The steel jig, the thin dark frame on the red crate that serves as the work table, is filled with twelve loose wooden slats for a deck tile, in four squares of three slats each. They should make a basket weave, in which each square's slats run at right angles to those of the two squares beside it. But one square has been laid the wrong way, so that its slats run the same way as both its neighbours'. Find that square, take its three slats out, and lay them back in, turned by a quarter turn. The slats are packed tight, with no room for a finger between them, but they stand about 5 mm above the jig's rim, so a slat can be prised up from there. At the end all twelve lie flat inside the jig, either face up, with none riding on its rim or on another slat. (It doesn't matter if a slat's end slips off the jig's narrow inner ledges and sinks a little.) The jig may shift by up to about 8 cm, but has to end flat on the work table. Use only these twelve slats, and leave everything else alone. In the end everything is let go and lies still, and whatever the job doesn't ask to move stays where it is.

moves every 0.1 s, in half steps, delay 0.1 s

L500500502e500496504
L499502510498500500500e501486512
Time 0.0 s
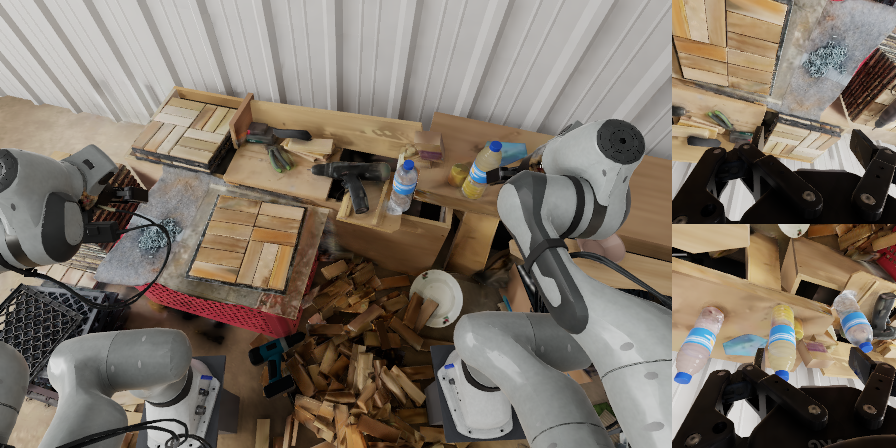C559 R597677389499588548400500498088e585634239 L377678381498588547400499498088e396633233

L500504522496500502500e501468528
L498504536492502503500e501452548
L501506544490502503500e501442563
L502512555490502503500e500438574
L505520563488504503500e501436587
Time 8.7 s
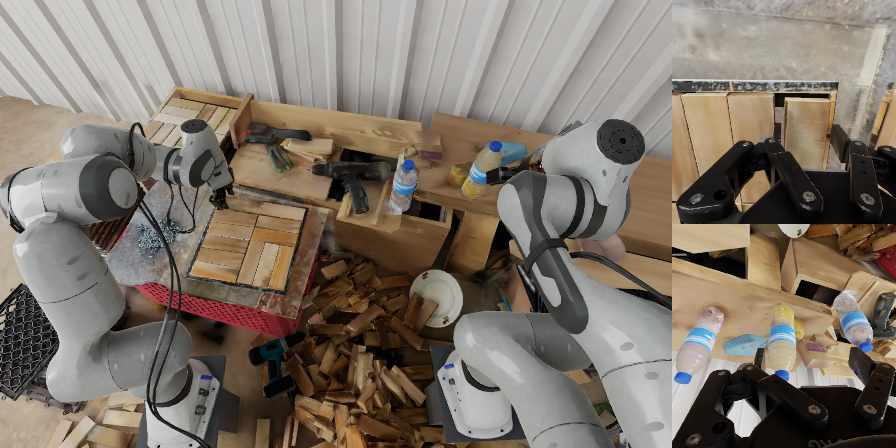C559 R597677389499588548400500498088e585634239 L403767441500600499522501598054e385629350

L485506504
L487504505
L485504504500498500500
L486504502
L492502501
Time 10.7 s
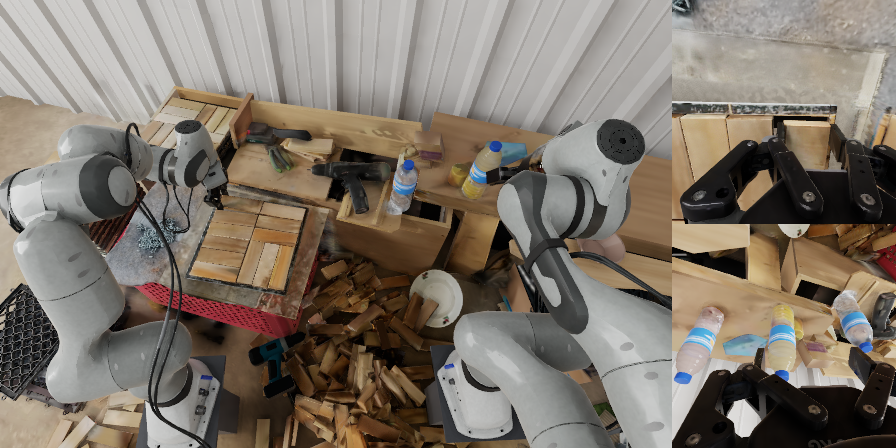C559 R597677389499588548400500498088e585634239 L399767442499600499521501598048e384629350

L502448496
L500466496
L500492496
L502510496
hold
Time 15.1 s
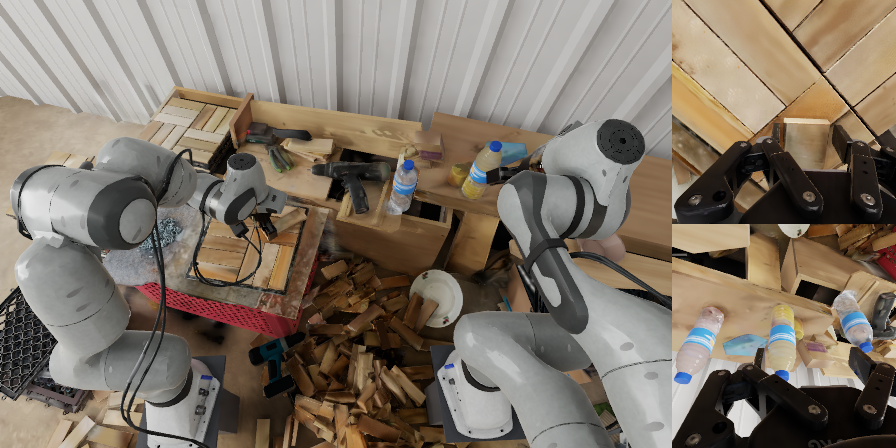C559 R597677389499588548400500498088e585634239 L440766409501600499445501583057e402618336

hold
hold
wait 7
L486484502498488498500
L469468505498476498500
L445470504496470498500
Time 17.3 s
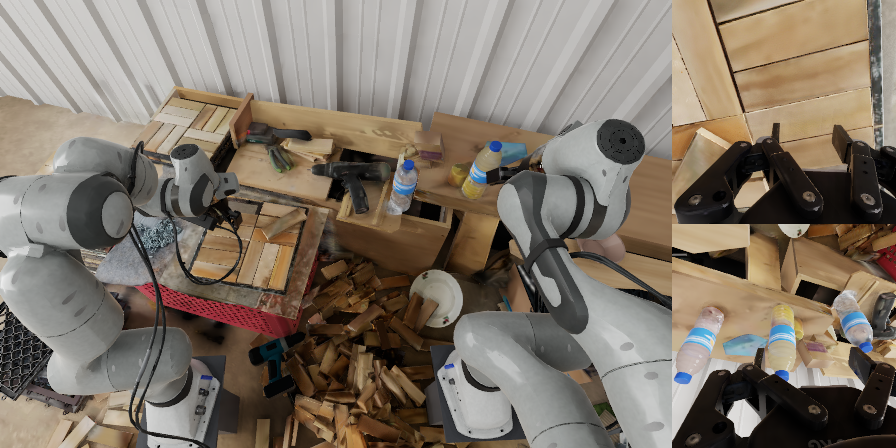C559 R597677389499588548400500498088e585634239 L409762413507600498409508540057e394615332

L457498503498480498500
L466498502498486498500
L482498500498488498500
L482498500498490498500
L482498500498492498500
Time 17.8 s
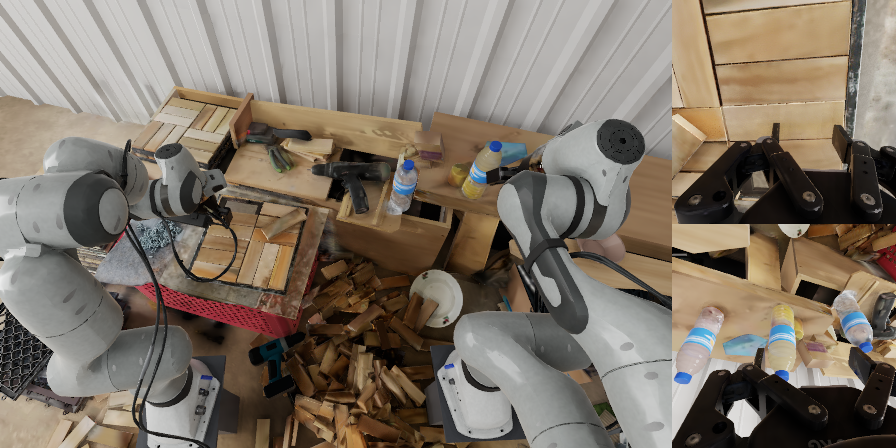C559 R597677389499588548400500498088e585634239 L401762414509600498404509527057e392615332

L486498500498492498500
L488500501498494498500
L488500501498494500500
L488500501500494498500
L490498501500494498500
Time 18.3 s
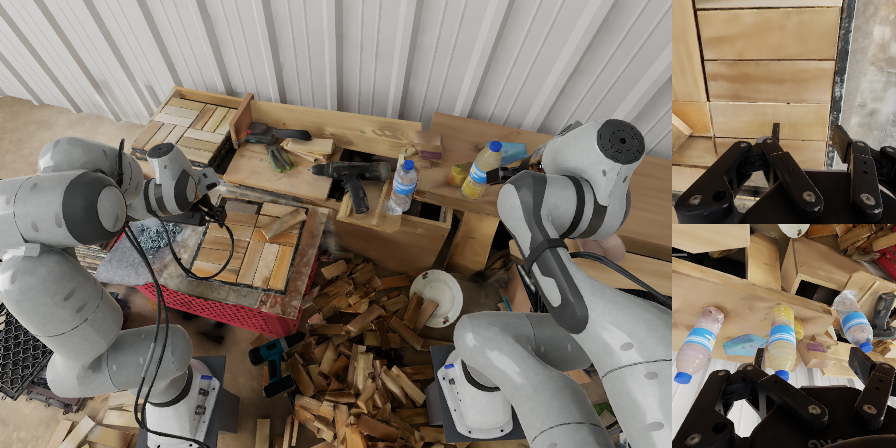C559 R597677389499588548400500498088e585634239 L397762414510600498403510521057e391615332

L494498499
hold
hold
hold
hold
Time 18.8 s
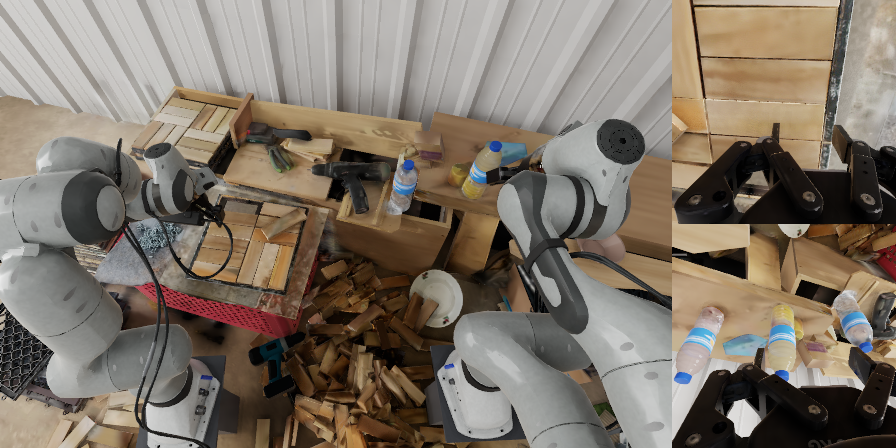C559 R597677389499588548400500498088e585634239 L396762414510599498402510519057e390615332

hold
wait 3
L500512500
L502522498
L502530500
L502530502
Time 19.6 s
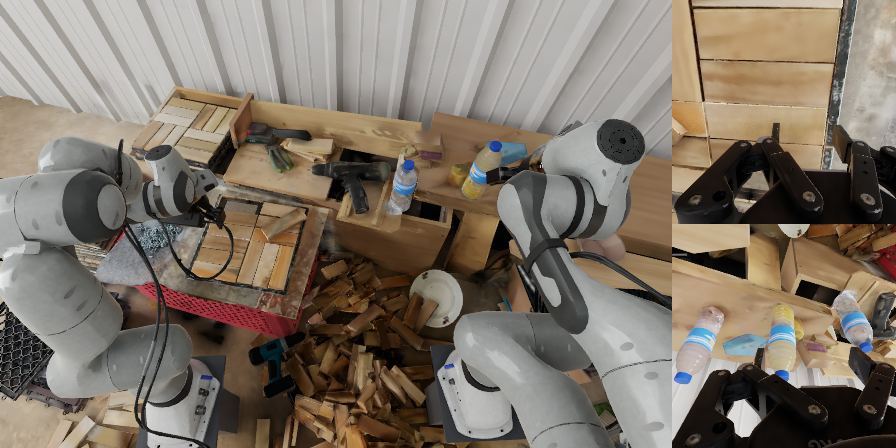C559 R597677389499588548400500498088e585634239 L396765414511599498402511519057e390616334

L500522502
L500518504
L506510503
L512506501
L514502500
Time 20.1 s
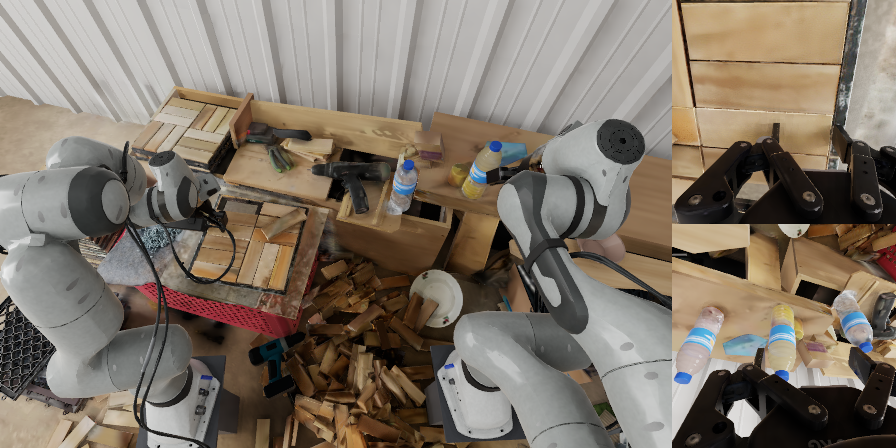C559 R597677389499588548400500498088e585634239 L398768413511599498402511519057e389618337

L512502499
L510502505
L511502511
L512502517
L512504517
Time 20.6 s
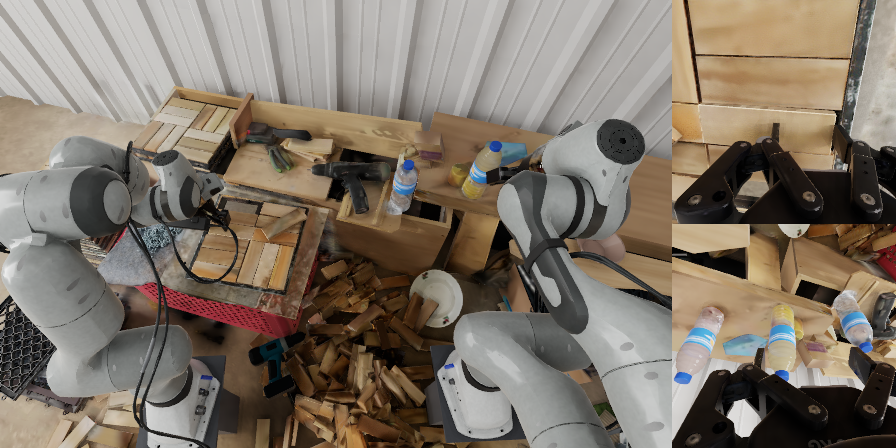C559 R597677389499588548400500498088e585634239 L399768415510599499402511519057e390618337

L512502517
L514502516
L513502509
L511504505
L511502495
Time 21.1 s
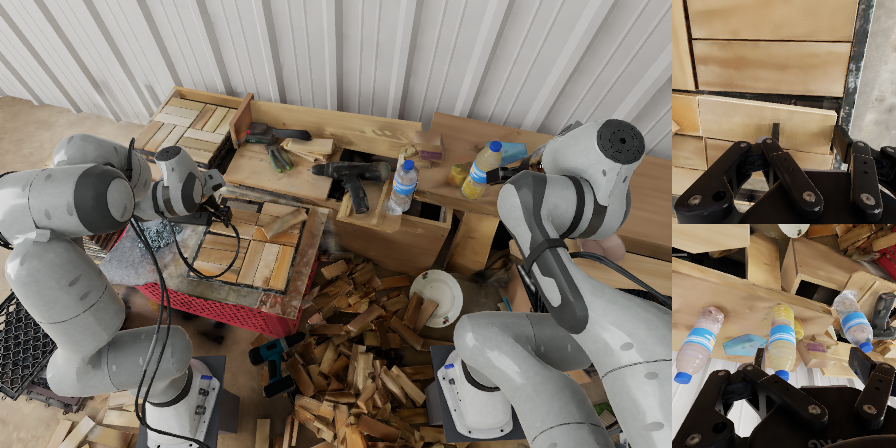C559 R597677389499588548400500498088e585634239 L400768418510599498402511519057e390619339

L511502487
L510502481
L512502479
L512502481
L512500481
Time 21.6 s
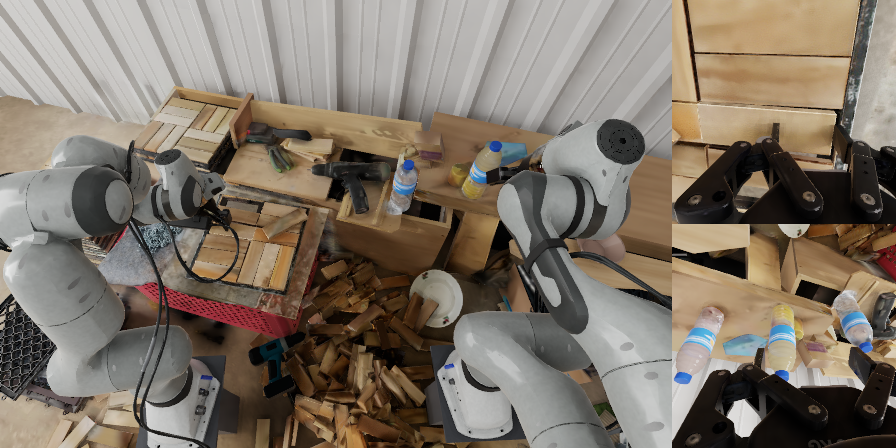C559 R597677389499588548400500498088e585634239 L400769415510599498402510519057e390618337

L503500488
L496500496
L494490499
L494478501
L510478515500504504500
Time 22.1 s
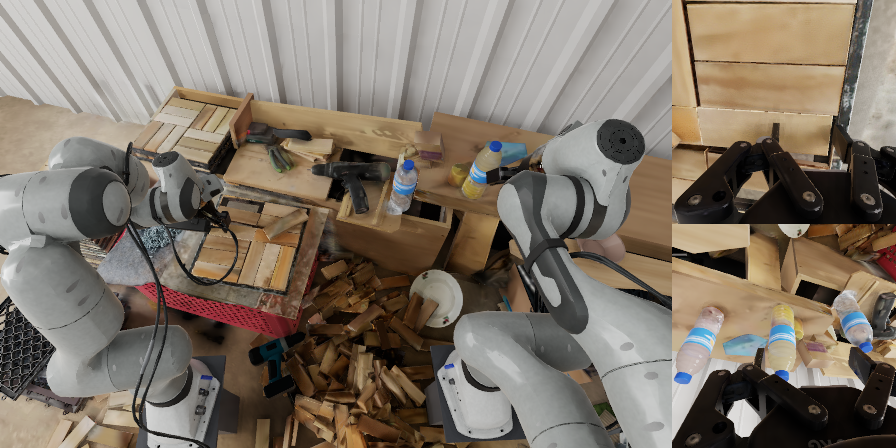C559 R597677389499588548400500498088e585634239 L399767413510599498402510519057e391617336

L525490529501508506500
L532500540501508508500
L524502537501506508500
L517498532501506508500
L515498526501506506500
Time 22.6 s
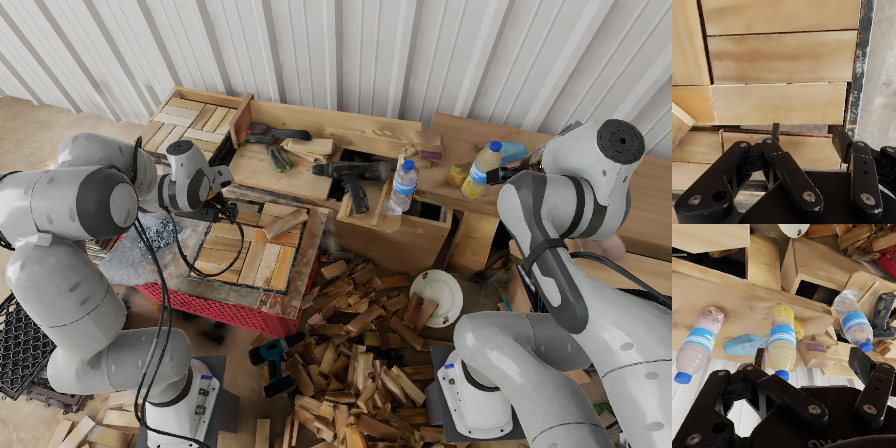C559 R597677389499588548400500498088e585634239 L405764420505600499403505526057e393618337

L510500517
L506502515
L507500513500502504500
L509500513
L509500513500502504500
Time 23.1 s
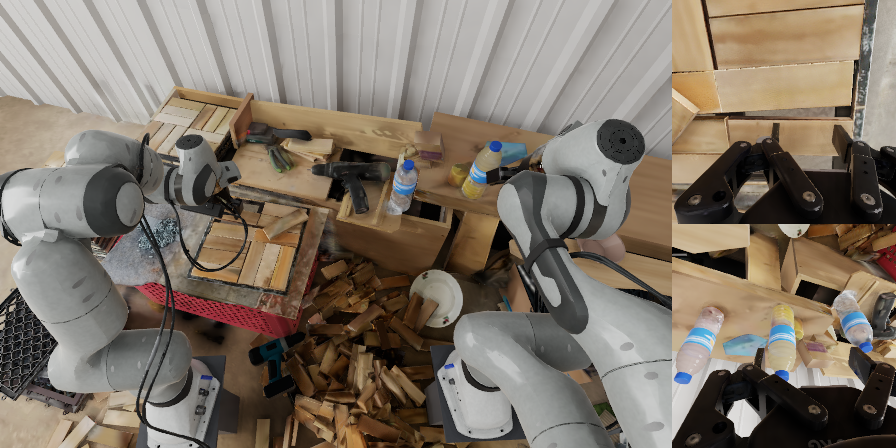C559 R597677389499588548400500498088e585634239 L409763424503600499404503529057e395619339

L506502515
L506502515502502504500
L505502511
L500502504500544502500
L496502502500588502500
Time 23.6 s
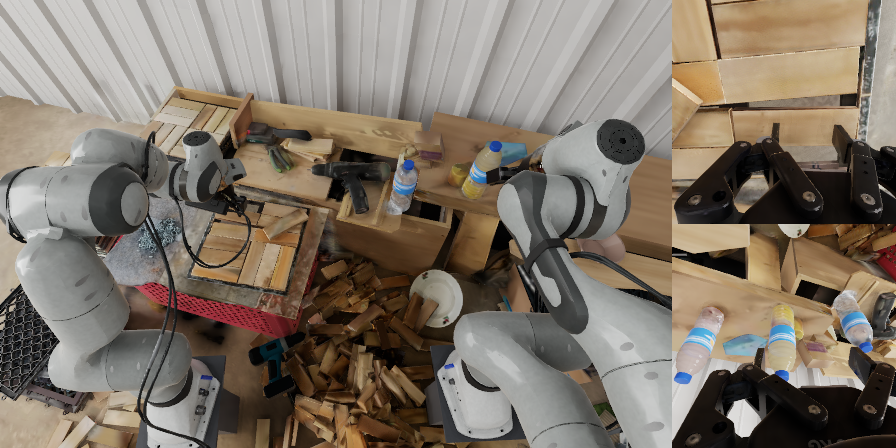C559 R597677389499588548400500498088e585634239 L410763426500600500410501544057e395620340

L496502504500598500500
L498502504500598500500
L502504502500600500500
L498504502500598500500
L498502502500598500500
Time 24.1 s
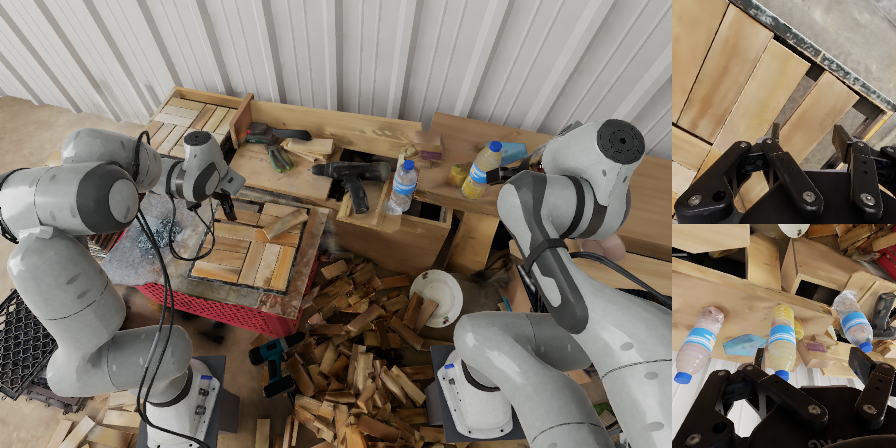C559 R597677389499588548400500498088e585634239 L410763426500600499475501597057e391620341

L498502504500598500500
L500502504498554500500
L500502504498510500500
hold
hold
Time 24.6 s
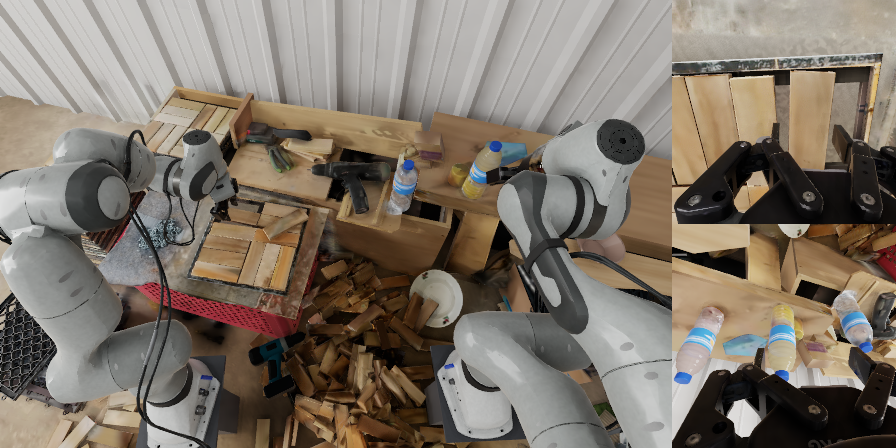C559 R597677389499588548400500498088e585634239 L410763427500600499527501596057e387622342

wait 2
L491512507
L479522512
L472528515502498500500
L474524517
L487518509
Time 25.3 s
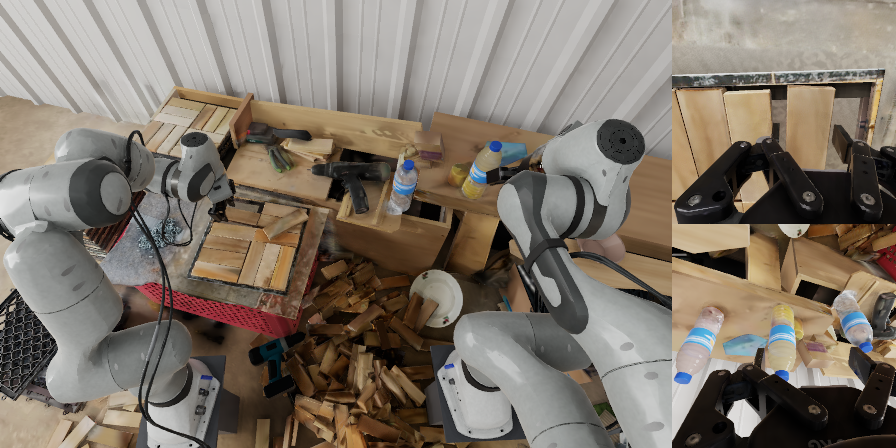C559 R597677389499588548400500498088e585634239 L405768429500600499526501597057e386624345

L495514506
L502508502
hold
L500500502500500500460
L500500500500500500460
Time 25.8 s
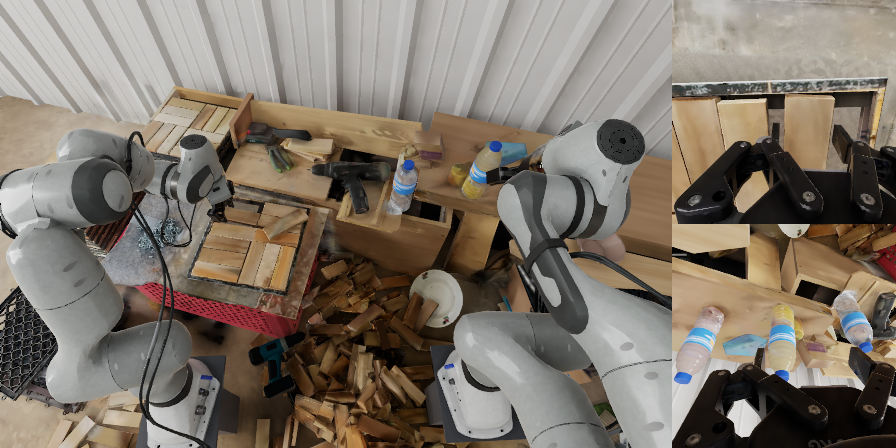C559 R597677389499588548400500498088e585634239 L405770429500600499526501597055e385625346

L500500500500500500460
L500500500500500500460
L500500500500500500460
L500500500500500500460
L500490500
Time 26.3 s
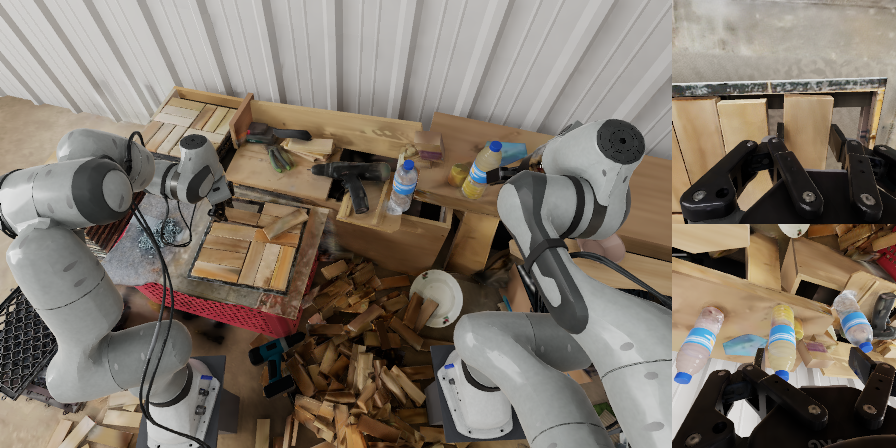C559 R597677389499588548400500498088e585634239 L405770429500600499526501597049e385625346

L500480500
L500460500
L500448498
L500464496
L501490494
L502506496
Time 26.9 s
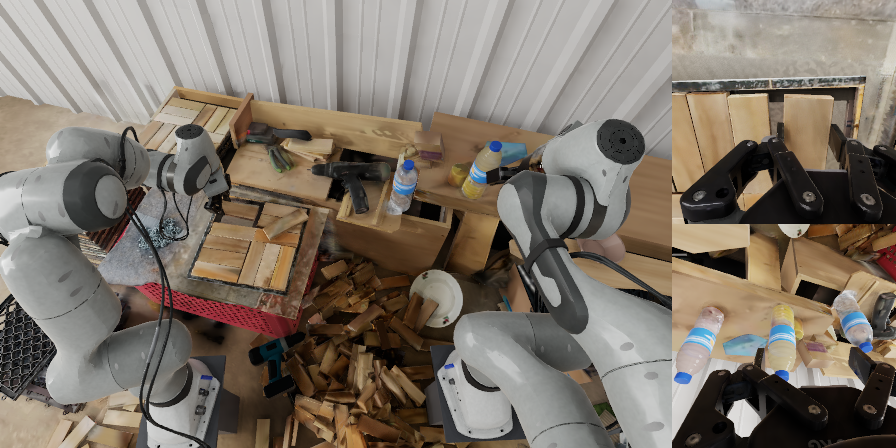C559 R597677389499588548400500498088e585634239 L404761430499600499526501597049e386621341

hold
hold
hold
hold
hold
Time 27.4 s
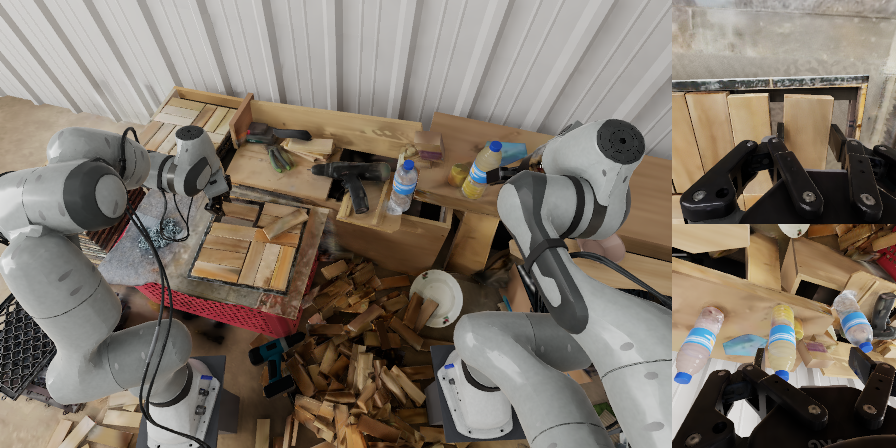C559 R597677389499588548400500498088e585634239 L405762430500600499526501597049e386621341

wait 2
L493500473500486500490
L488500446500474500490
L486500430502470500490
L488500430502468500490
L491502453500478500490
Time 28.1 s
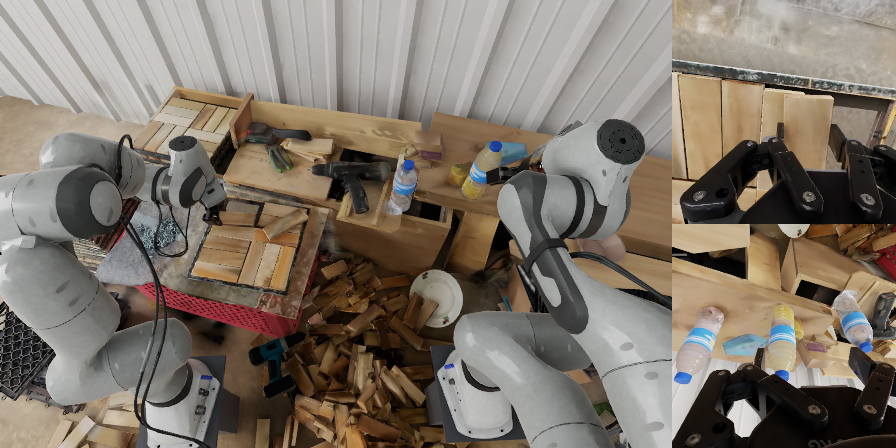C559 R597677389499588548400500498088e585634239 L402762417500600499504501600049e388617334

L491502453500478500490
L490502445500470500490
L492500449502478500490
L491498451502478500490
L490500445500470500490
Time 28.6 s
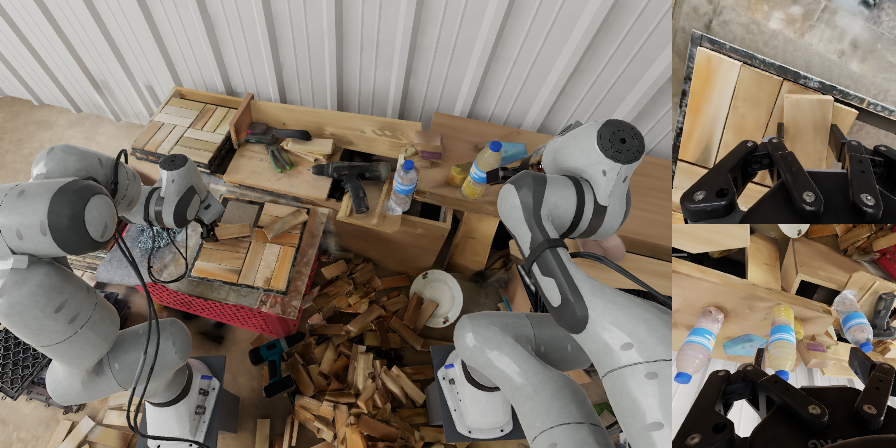C559 R597677389499588548400500498088e585634239 L400762404500600499482501598049e391612325

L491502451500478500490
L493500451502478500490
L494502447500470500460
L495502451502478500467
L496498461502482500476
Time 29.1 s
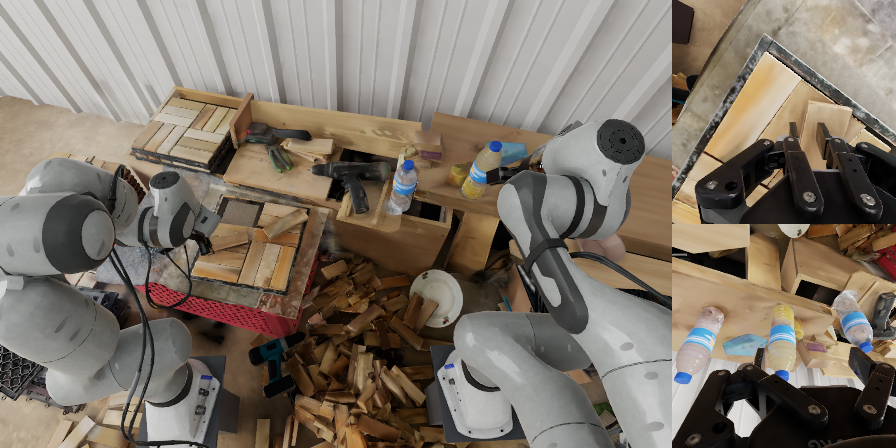C559 R597677389499588548400500498088e585634239 L397763391501600499461502592020e393609318

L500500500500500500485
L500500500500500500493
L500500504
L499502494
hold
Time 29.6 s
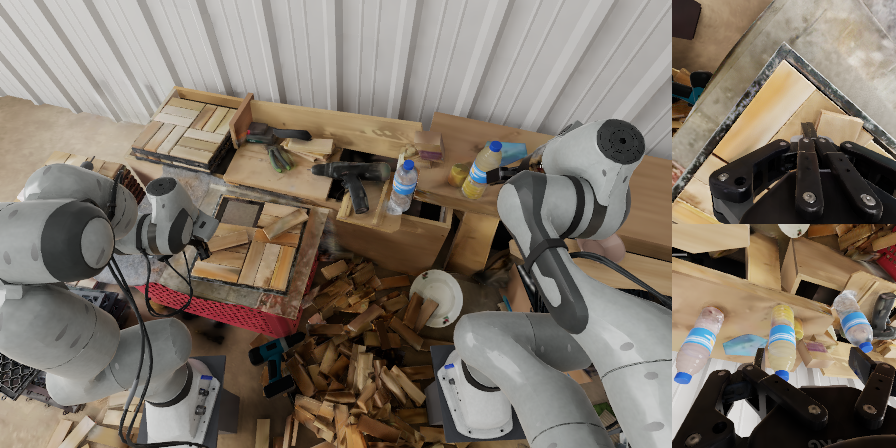C559 R597677389499588548400500498088e585634239 L397762388501600499457501590000e394609316

hold
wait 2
L514498516500508500540
L529496531500514500540
L534496538500516500540
L525498531500514500540
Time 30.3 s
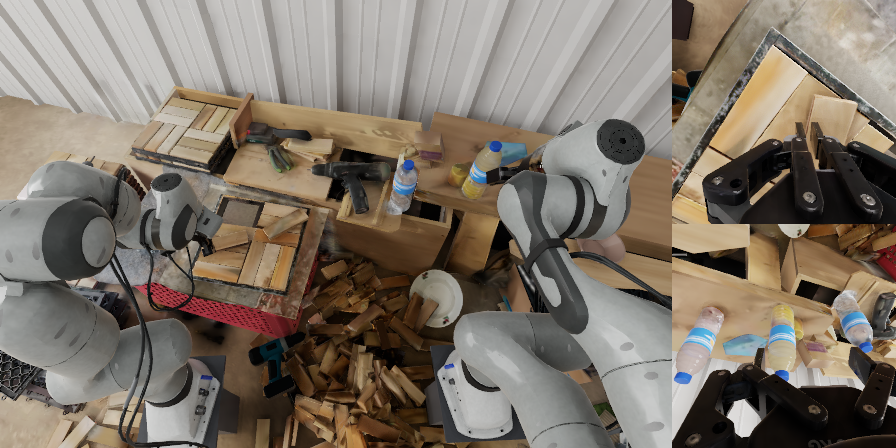C559 R597677389499588548400500498088e585634239 L401761393501600500465501594020e394609317

L518500522500510500540
L513500513498506502535
L511500511498506502526
L509498513500506500517
L511500511500504500509
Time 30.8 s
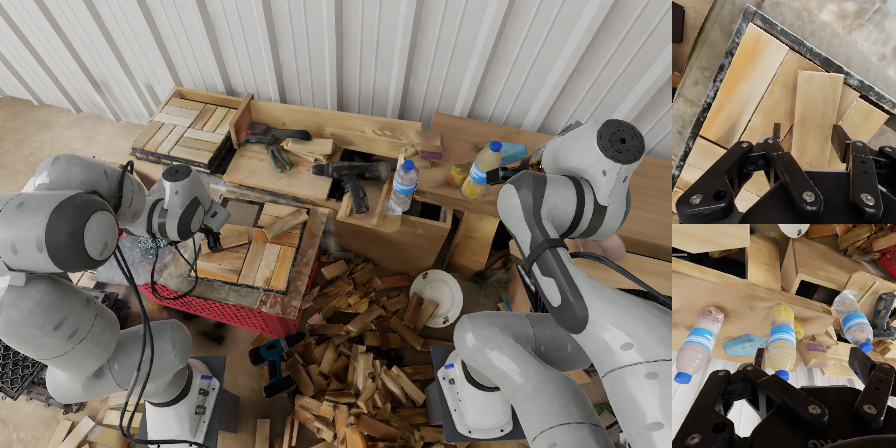C559 R597677389499588548400500498088e585634239 L405761397500600500471501596059e394610321

L509500511500504500500
L511500511500506500500
L509500511
L507500507498504500500
L504500504
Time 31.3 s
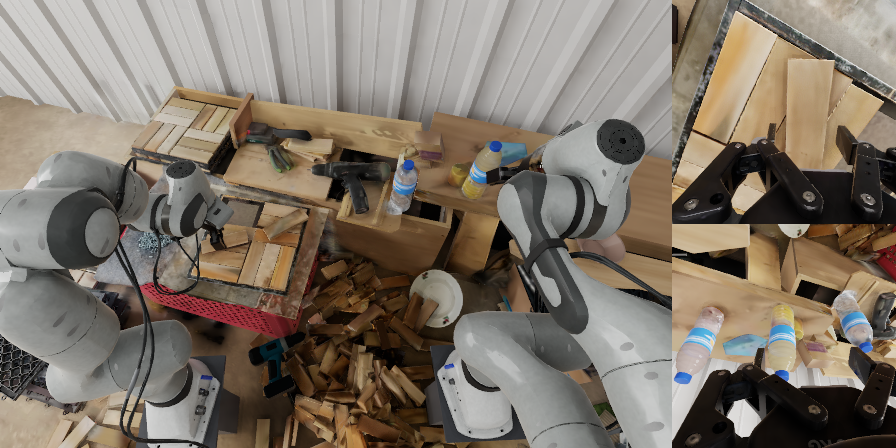C559 R597677389499588548400500498088e585634239 L407761400501600500476500597064e394611322

hold
hold
hold
L498512500500498502500
L498520500
L498526502502496500500
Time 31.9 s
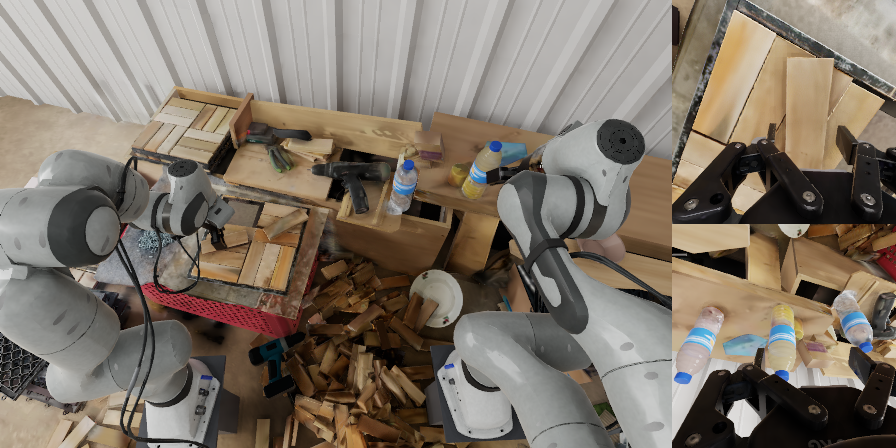C559 R597677389499588548400500498088e585634239 L407762400500600499475501597064e393611324

L498522504
L498516502
L500512500
L502506502
hold
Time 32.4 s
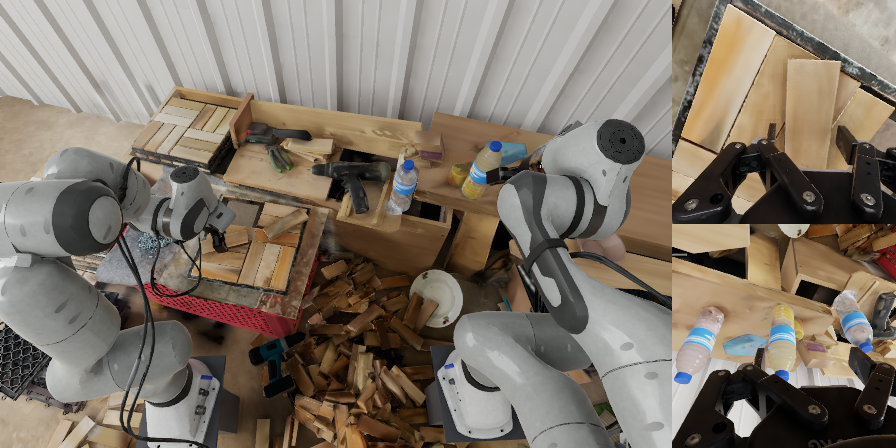C559 R597677389499588548400500498088e585634239 L407766400501600500474501597064e392613328

L500500502500498500460
L500500500500498500460
L500500500500500500460
L500500500500500500460
L500500500500500500460
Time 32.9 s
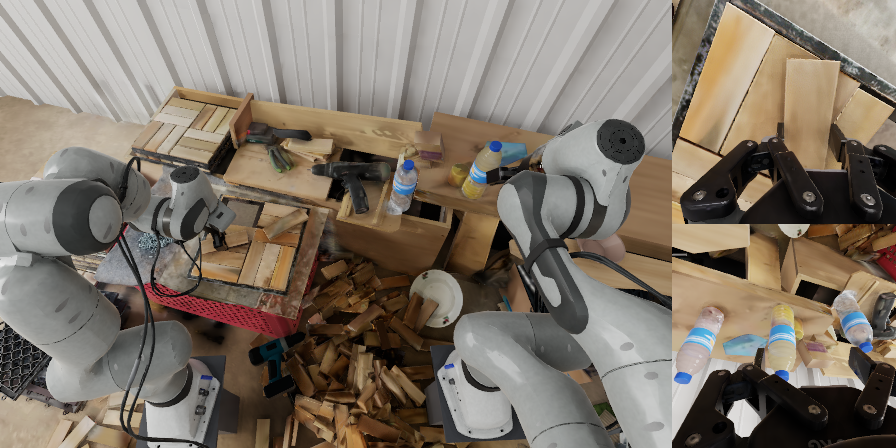C559 R597677389499588548400500498088e585634239 L407766400501600500474500596048e392613328

L500500500500500500460
L500494500500500500460
L500488500
L500478500
L500472498
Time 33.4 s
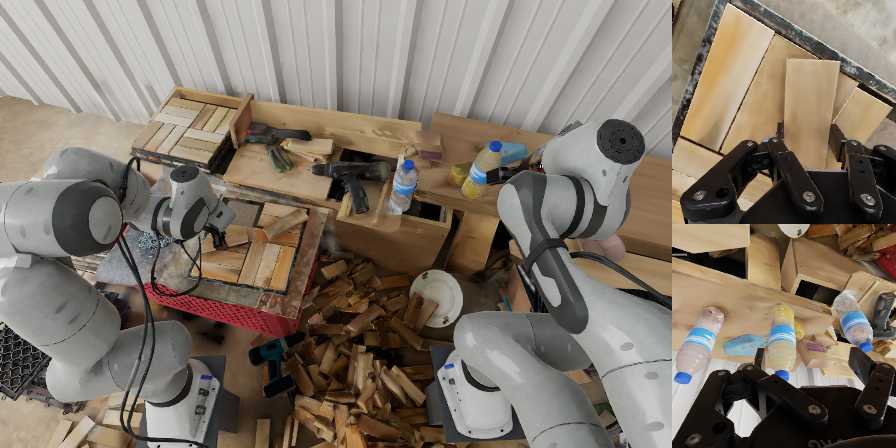C559 R597677389499588548400500498088e585634239 L407764401500600500474500596048e392613327

L498482498
L498494496
hold
hold
hold
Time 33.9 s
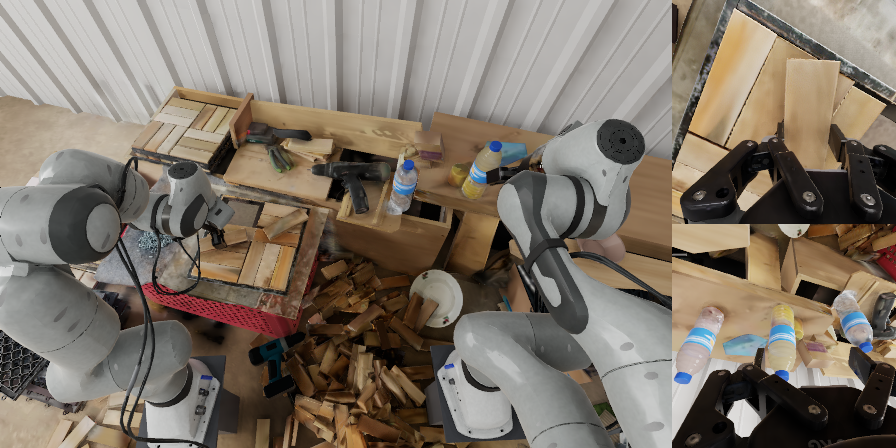C559 R597677389499588548400500498088e585634239 L407762400500600500474500596048e393611324

hold
hold
L498500484500490500490
L494502467500482500490
L489500451500476500490
L489498451500474500490
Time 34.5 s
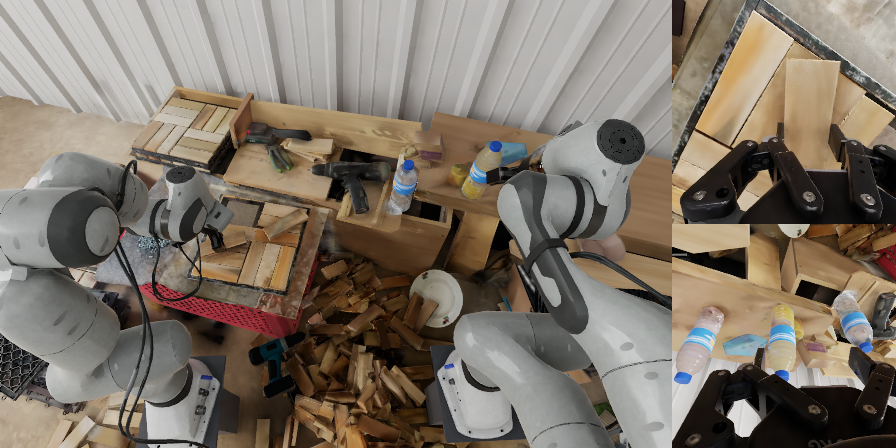C559 R597677389499588548400500498088e585634239 L405763394501600499462501593048e394610321

L494498467500484500490
L497500473502488500490
L497500475500486500490
L495500471500486502490
L496498479500488502490
